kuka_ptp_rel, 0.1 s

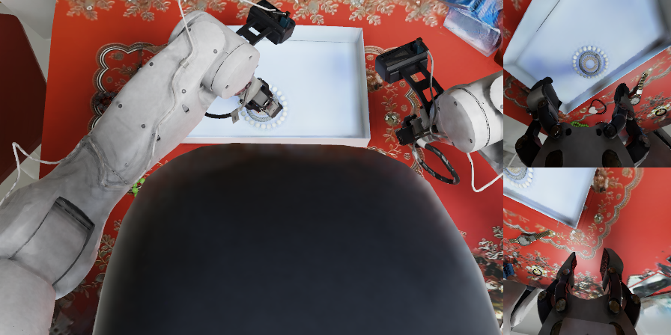R joints -26 -31 24 -104 -19 18 71, 447 -253 124, 28 13 -95, 42 -91 0, 46. L joints 29 -87 -38 -61 49 1 -78, 527 4 91, 23 -19 -95, -64 -77 0, 103. Camera 93 2 1041, 30 0 -95, 0 -100 0

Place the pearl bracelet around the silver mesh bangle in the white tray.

R: GRIP(44.8)
L: PTP_REL {A1 1.16, A2 2.77, A3 -0.55, A4 -4.23, A5 -0.49, A6 0.36, A7 -1.55}
L: GRIP(103.5)
